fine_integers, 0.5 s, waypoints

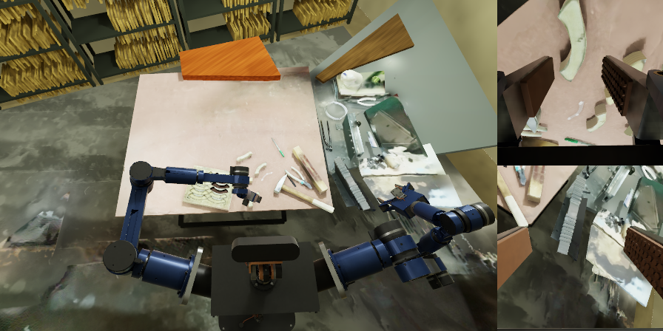R 244 -505 348, 59 -1 -81, 49 -80 36, 74. L 362 10 63, 30 -17 -94, 49 87 0, 43. Camera -123 43 1332, 46 -1 -89, -4 -100 0
24363,-50451,34751,26632,8965,8574,7439,36210,953,6331,7082,27092,-1250,4269

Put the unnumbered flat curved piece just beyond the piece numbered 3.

24367,-50460,34753,26632,8959,8574,7439,36583,1143,3001,7200,27128,-1424,4429
